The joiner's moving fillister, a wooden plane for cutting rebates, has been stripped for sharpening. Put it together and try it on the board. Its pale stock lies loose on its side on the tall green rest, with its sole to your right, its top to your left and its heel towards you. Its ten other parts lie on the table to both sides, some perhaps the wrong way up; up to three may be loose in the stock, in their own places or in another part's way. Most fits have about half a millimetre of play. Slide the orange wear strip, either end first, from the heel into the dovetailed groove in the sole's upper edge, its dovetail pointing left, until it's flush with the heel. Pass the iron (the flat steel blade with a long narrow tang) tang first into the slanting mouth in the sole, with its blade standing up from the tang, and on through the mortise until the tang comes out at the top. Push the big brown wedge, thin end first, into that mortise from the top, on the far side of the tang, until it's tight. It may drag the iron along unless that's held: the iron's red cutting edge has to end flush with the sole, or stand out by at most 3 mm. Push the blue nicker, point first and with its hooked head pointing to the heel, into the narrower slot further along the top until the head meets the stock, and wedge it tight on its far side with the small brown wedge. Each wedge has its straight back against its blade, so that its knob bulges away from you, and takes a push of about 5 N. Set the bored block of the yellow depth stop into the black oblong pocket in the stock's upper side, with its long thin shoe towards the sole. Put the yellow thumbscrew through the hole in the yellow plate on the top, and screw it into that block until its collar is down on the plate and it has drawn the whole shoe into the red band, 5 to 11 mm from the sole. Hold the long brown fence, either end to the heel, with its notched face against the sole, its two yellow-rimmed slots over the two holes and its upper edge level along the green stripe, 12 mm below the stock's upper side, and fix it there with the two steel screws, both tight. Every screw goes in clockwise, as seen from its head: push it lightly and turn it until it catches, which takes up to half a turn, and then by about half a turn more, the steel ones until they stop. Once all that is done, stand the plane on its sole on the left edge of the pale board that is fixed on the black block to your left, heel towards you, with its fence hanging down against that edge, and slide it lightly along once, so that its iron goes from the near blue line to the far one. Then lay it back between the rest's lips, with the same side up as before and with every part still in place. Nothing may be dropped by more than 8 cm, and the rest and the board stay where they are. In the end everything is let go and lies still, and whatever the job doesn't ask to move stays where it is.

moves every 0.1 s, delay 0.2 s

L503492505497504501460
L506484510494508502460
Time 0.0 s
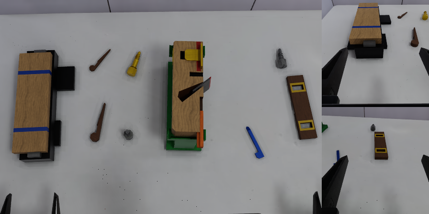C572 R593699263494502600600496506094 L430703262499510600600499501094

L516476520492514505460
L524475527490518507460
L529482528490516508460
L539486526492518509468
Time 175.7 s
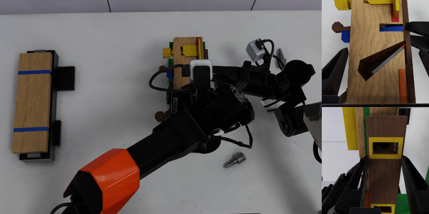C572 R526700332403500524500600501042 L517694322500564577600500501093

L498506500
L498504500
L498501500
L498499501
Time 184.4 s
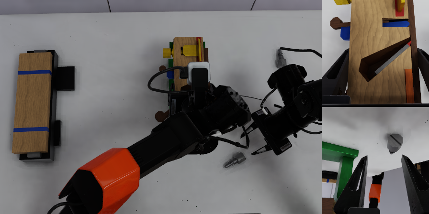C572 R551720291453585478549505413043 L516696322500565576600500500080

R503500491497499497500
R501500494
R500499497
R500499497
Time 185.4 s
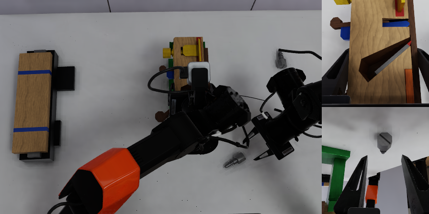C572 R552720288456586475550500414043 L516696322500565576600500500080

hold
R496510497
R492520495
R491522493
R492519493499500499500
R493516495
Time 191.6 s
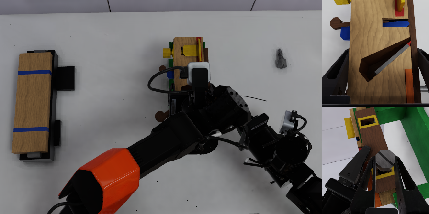C572 R538700311450524583501596473022 L516696322500565576600500500080

R490498502
R489499501
R491498501
R493498501
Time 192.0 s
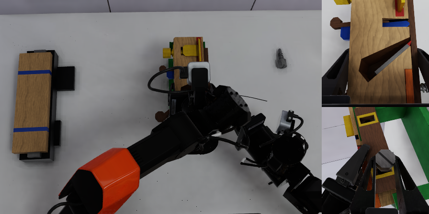C572 R536700311449523583501597474022 L516696322500565576600500500080

R493499501
R492500501
R492500501
R493500501
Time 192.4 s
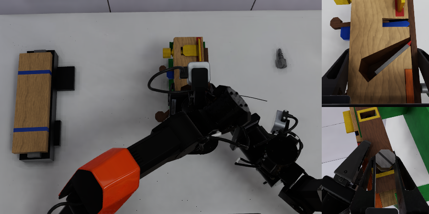C572 R533700311449522583500597474022 L516696322500565576600500500080

R493499500
R496499500
R498499501
hold
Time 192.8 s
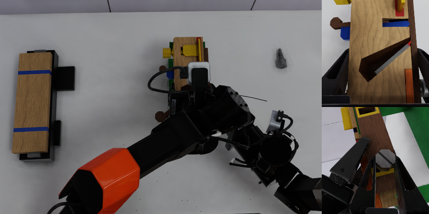C572 R531700311449522583501597474022 L516696322500565576600500500080

hold
R499500500500500500522
R499500500500500500522
R499500500500500500517
hold
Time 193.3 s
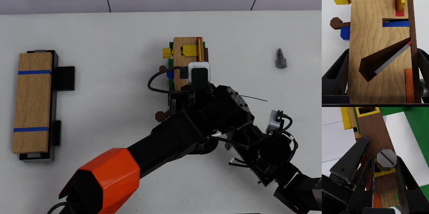C572 R531700311449522583501597474040 L516696322500565576600500500080

hold
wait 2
R501502500502496499500
R501503499505491498500
R504503500507488498500
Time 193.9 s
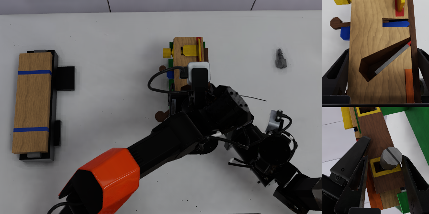C572 R529699311447520582500597476042 L516696322500565576600500500080

R505504501508487497500
R506504502509488497500
R506504502509488497500
R505503502508487497500
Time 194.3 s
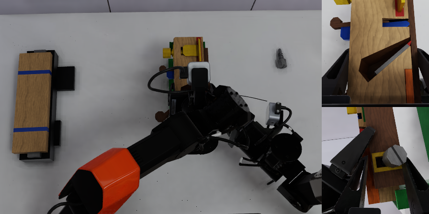C572 R529699311432512572507599489042 L516696322500565576600500500080

R505501503508486496500
R505500503508487496500
R505500504508487496500
R504500503509486497500
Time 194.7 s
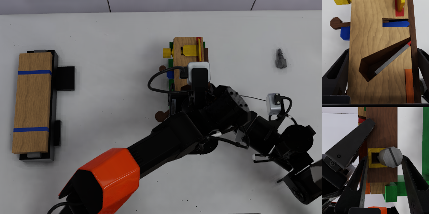C572 R529700310420509559512599501042 L516696322500565576600500500080

R504501504509487498500
R504501504510487498500
R504500503510487498500
R504500503510487499500
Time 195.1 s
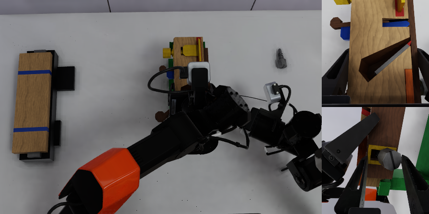C572 R530700310409506541514598516042 L516696322500565576600500500080

R504500503510487500500
R504501504511487500500
R504500504511487500500
R503500503510488501500
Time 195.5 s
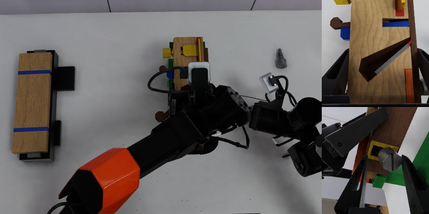C572 R530700309402502520509593535042 L516696322500565576600500500080

R503500503510488501500
R503501503508490501500
R503500503507493501500
R503500502527497499500
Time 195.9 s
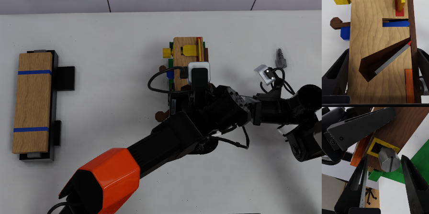C572 R530700310400500503501588547042 L516696322500565576600500500080

R502500502547500499500
R502500501550500499500
R502499500551500499500
R502500500551500499500
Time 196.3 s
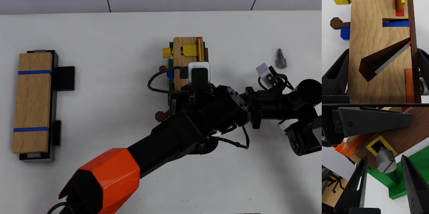C572 R530700310400499500500549587042 L516696322500565576600500500080

R502500500551501499500
R502500500551501499500
R502500500551501499500
R502499501551500499500
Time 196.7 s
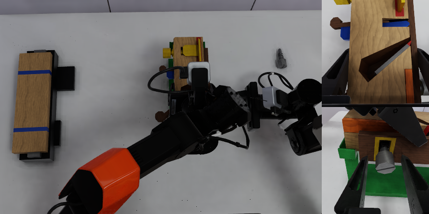C572 R530700309400499500500473596042 L516696322500565576600500500080

R502500501551501499500
R502501501551501499500
R502501501552501499500
R502500501529501499500
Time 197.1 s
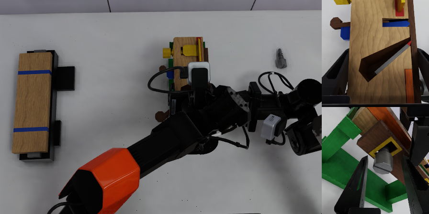C572 R530700309400499500500413549042 L516696322500565576600500500080

R502500501506501500500
R502500501
R502500501
R502500500
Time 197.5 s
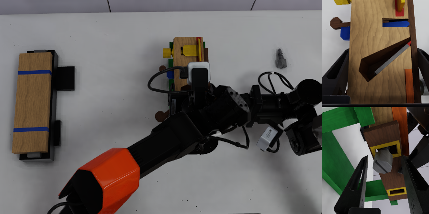C572 R530700309400499500501403525042 L516696322500565576600500500080

R502500501
R502500501
hold
hold
hold
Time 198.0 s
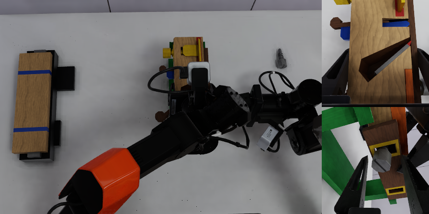C572 R530700309400499500501403525042 L516696322500565576600500500080

hold
R501499500499500500500
R501497500497499500500
R501498500496499500500
R500498499497500500500
R500498499497499500500
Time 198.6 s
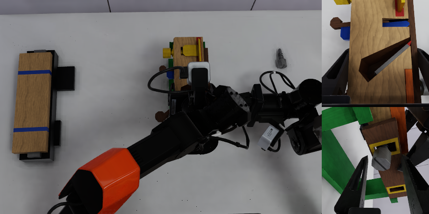C572 R531700310400499501501404527042 L516696322500565576600500500080

R500499499496499500500
R500499499496499500500
R500499499497499499500
hold
